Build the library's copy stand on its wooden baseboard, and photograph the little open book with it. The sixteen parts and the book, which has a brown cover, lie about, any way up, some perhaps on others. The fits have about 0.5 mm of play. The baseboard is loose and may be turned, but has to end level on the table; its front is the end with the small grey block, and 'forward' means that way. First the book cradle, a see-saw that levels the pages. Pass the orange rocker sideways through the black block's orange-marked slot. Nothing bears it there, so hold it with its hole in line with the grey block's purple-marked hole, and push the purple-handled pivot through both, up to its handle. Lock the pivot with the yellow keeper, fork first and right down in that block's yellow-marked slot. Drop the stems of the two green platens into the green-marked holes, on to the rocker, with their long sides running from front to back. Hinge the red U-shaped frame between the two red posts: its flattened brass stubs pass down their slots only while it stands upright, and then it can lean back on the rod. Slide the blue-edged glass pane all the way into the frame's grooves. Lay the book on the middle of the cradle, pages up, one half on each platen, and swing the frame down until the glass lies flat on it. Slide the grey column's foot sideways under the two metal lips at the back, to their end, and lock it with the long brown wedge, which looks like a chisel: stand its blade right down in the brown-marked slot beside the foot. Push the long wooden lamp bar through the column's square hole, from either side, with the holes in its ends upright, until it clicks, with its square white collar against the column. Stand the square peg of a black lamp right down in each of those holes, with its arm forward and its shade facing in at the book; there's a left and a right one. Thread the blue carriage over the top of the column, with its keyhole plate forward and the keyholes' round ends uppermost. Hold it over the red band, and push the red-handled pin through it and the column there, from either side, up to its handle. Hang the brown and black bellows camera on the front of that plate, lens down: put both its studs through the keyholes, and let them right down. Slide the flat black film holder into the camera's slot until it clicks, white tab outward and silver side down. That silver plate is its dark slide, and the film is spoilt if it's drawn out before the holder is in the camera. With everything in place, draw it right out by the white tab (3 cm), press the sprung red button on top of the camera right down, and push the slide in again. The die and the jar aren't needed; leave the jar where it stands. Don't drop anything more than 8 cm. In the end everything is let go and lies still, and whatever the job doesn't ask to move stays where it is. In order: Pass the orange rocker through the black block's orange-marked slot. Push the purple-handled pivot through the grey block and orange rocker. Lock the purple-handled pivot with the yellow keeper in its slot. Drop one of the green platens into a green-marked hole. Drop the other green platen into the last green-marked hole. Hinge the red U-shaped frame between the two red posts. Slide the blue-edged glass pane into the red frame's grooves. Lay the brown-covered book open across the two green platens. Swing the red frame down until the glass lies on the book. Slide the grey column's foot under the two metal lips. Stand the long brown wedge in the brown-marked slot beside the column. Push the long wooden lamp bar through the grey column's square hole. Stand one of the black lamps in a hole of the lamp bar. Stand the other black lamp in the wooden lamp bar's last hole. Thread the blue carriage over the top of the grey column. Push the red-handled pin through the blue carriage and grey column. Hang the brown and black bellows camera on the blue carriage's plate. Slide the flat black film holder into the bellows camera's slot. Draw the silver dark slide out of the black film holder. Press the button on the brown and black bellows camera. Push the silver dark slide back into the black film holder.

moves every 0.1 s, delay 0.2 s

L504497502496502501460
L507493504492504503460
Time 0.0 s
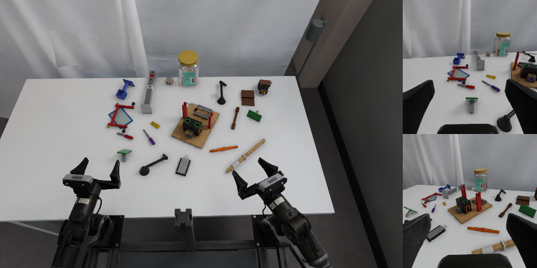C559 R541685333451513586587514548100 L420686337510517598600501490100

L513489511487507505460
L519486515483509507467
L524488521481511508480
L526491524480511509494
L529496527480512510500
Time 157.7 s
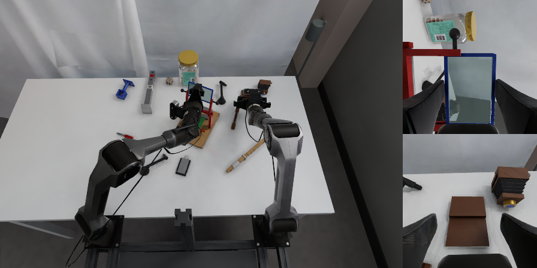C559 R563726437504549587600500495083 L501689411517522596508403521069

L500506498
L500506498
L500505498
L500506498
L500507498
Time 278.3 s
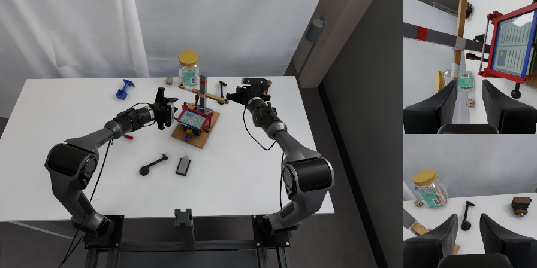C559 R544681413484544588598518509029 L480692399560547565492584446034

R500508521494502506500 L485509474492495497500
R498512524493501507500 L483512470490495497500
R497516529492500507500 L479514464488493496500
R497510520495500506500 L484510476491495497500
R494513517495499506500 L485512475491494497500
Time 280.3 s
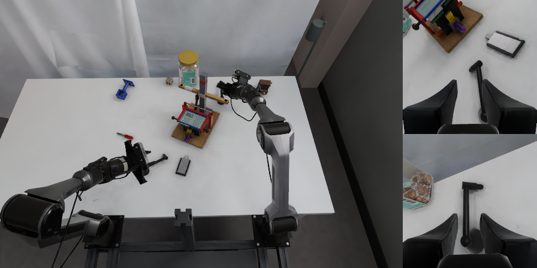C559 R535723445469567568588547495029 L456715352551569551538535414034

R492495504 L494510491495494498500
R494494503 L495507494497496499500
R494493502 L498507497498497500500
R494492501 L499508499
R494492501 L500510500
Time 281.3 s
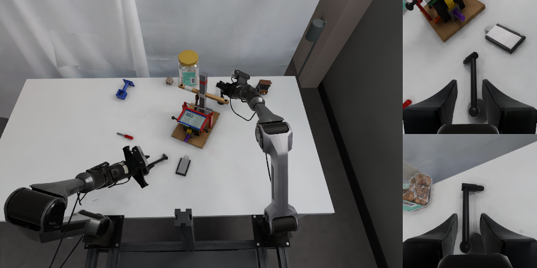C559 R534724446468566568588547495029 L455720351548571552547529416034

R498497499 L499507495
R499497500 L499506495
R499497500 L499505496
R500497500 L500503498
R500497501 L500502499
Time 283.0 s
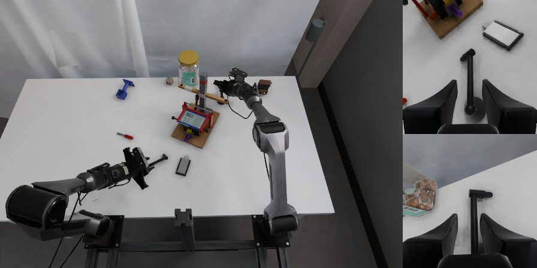C559 R531725451467564569587549496029 L454721350548572550547528416034

R498516503
R498517504
R498517504
R499516503
R500514501
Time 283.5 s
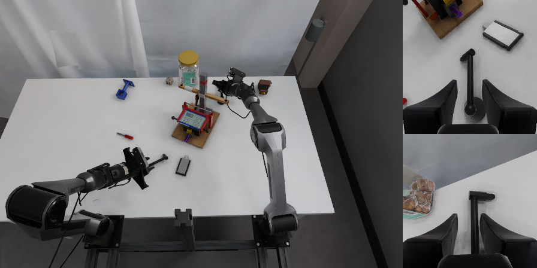C559 R530727453467564569587549496029 L454721350548572550547528416034

R501512499
R501512498
R501511498
R501511498
R501510498
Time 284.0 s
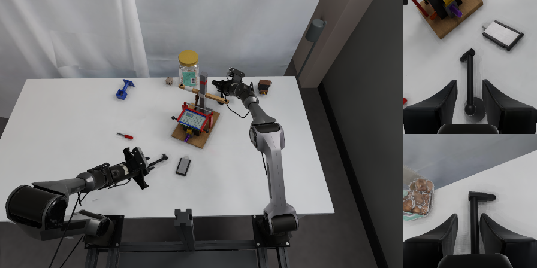C559 R529728454467565569587549496029 L454721350548572550547528416034

R501507499
R501504499
R500502500
hold
R500500500500500501471
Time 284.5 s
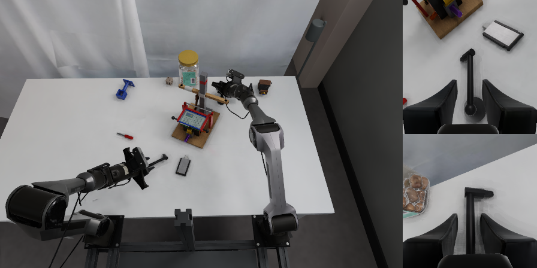C559 R529731453467566568587548495029 L454721350548572550547528416034

R500499500500500501471
R501500500500500500485
R500499500500500501490
R500500500500500501490
R500500500500500501490
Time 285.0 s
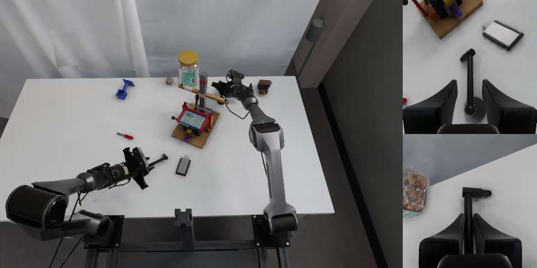C559 R529731453467566568588548496010 L454721350548572550547528416034

hold
hold
hold
hold
R500491500
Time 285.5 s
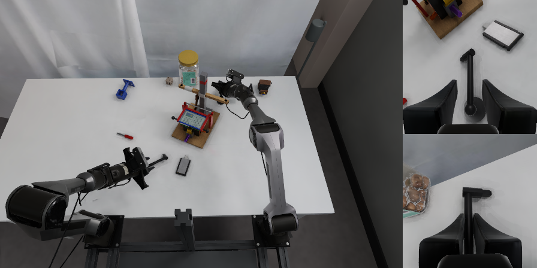C559 R529731453467566568587549496010 L454721350548572550547528416034

R501483501
R501471501
R502457502
R509444498503506501490
R517438493504512502490
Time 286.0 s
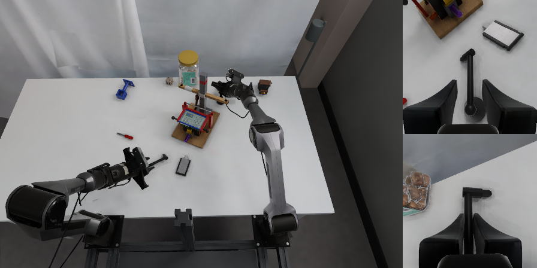C559 R528729452466567566587549495010 L454721350548572550547528416034

R521435487506517505490
R521436485508520507490
R518436484512519510490
R514435484515518512490
R508436481517515514490
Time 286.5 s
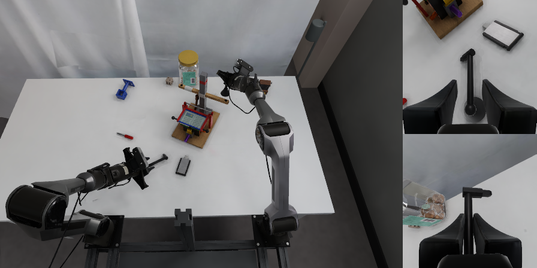C559 R535708447476563573582554480010 L454721350548572550547528416034

R504437479518513515490
R500441474518511516490
R498444471518509518490
R496454467517507519490
R493463464515505521490
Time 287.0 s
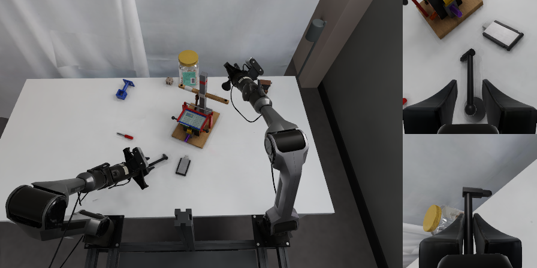C559 R538686438482544588564573477010 L454721350548572550547528416034

R494473473512502515490
R489482473510500514490
R484488469509498515490
R483491468508498515490
R481495466507497515490
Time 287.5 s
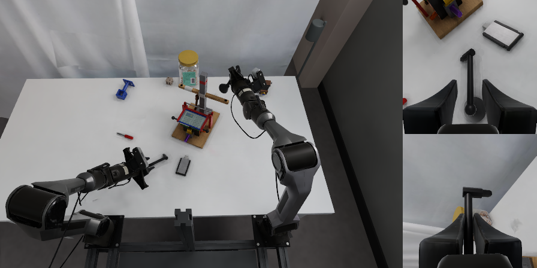C559 R536678425480528594543589483010 L454721350548572550547528416034

R481498466506497515490
R482500466505496515490
R487496477504497510490
R490495480504497509490
R491495481504497508490
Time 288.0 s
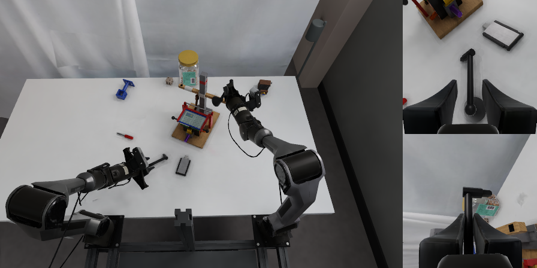C559 R529682411474520594525596487010 L454721350548572550547528416034

R491497481504497508490
R491497483504497507490
R492495485504497506490
R493493488504497505490
R494494493504498503490
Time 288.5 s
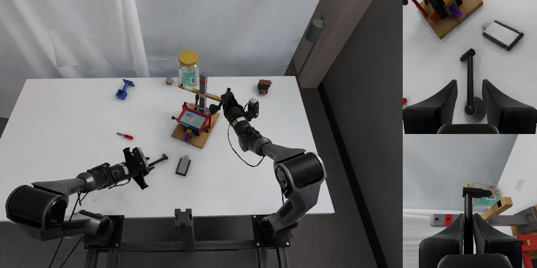C559 R527685403470517594516598487010 L454721350548572550547528416034

R495496496504498502490
R496498497504498501490
R497502498503499501490
R497505499
R497503499
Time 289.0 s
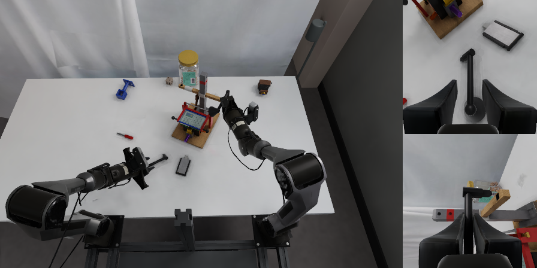C559 R526685401469514594513599489010 L454721350548572550547528416034

R497500499
R497498500
R497498500
R497498500
R497498500
R498498500
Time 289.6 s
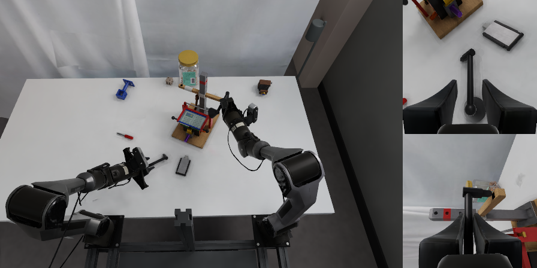C559 R526686401469514594513599490010 L454721350548572550547528416034

R498499499
hold
hold
hold
hold
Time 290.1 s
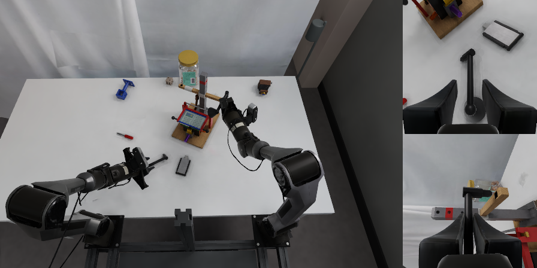C559 R525686401468512594513599491010 L454721350548572550547528416034

hold
R501502500
R502504500501499499490
R502505500
R502506500
R503506501
R503506501
R503504501
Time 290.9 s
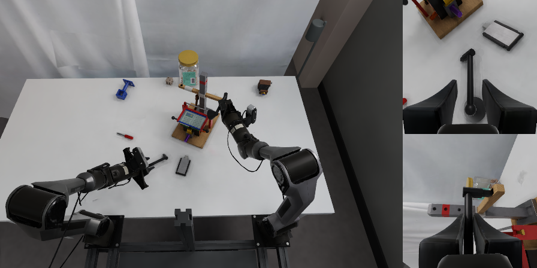C559 R524688400466512593514599492010 L454721350548572550547528416034

R503502501
R503502501
R503502501
R503502501
R502501501
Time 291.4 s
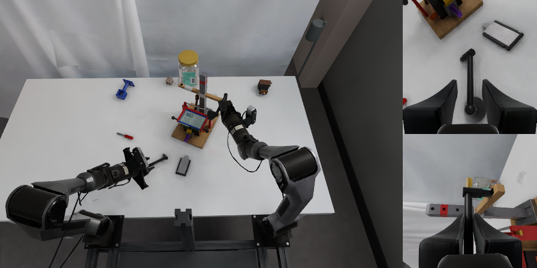C559 R525689400466511593514599493010 L454721350548572550547528416034

R502501500
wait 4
R500503500
R500506500
R500508500
R500507499502501500490
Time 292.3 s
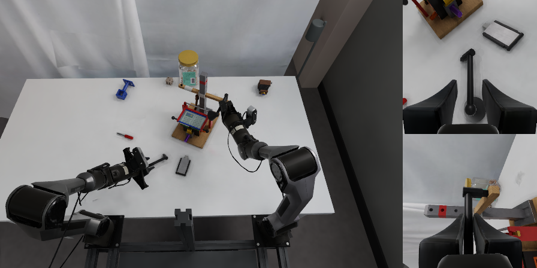C559 R525690400467512593514599492010 L454721350548572550547528416034

R500503500
hold
hold
hold
hold
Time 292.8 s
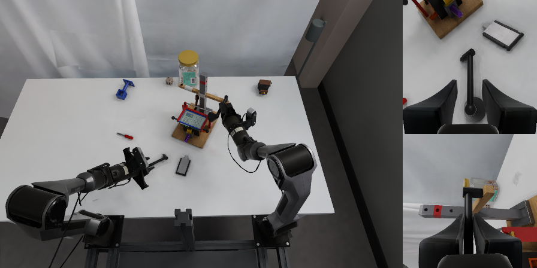C559 R525692400467511594514599493010 L454721350548572550547528416034

R500500499500500500514 L502503502
R500500499500500500514 L504506503
R500500500500500500510 L507510507
L510513509
R501498496 L511512511
